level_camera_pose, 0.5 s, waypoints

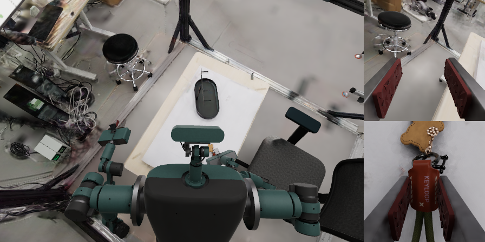R 187 1144 170, -12 96 26, 93 1 37, 19. L -351 992 338, 8 41 91, 96 -27 4, 36. Camera 1185, -1 95 33, 100 1 0
R547786292488596526593501537019 L412748335508541591596473504036

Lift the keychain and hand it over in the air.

R543774298489590542591527468000 L428746333523543587595473488035
